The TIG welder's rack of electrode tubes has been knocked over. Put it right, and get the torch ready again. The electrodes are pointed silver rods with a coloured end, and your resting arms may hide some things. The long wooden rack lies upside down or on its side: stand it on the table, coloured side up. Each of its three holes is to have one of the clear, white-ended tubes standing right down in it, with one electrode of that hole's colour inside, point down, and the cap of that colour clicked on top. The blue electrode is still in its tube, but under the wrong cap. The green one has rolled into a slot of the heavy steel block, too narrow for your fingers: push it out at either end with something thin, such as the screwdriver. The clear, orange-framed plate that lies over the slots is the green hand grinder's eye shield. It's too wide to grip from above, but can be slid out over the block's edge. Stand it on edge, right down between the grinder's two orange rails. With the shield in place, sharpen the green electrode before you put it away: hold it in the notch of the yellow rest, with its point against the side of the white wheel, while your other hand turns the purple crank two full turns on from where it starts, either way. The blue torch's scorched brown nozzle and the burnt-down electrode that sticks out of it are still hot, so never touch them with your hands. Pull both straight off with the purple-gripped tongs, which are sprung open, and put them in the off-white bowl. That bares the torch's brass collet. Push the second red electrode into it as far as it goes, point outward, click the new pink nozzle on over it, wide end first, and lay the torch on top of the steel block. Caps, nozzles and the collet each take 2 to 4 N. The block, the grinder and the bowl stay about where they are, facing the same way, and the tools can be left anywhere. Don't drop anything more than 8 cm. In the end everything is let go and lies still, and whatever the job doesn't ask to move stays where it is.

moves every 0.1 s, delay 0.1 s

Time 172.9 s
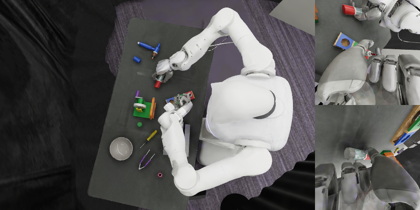C578 R503848364488594468591497459026e588761416 L535820334493535593598487512018e532758222

R500477501
R500482500
R500489500500501500490
R500501500
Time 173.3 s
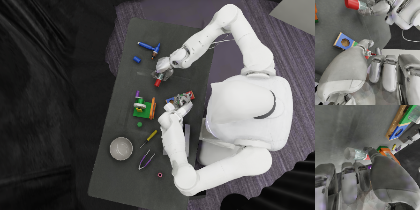C578 R503840364488594468591498459026e591758417 L535820334493535593598487512018e532758222

R500511501
R501513500
R500512499
R500506499
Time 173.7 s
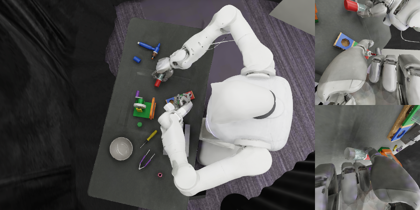C578 R503843364488594468591497458026e590759417 L535820334493535593598487512018e532758222

hold
hold
hold
R499506500500500501490
R499513500499500502490
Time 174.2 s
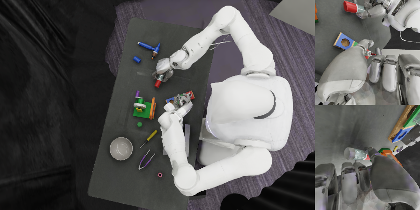C578 R503845364487594468591498458026e589760416 L535820334493535593598487512018e532758222

R500514499
R500511500
R500505500
hold
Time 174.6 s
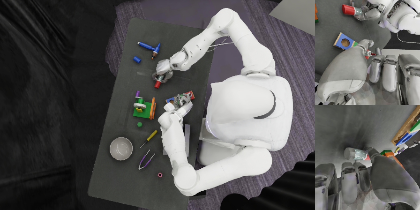C578 R502850364486593467591499458026e588762415 L535820334493535593598487512018e532758222

hold
hold
R500500499500500500522
R500500499500500500522
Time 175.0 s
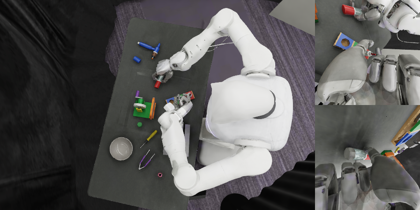C578 R503850364486593467591499458028e588763415 L535820334493535593598487512018e532758222

R500500500500500500511
hold
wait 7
R500494500
R500488500
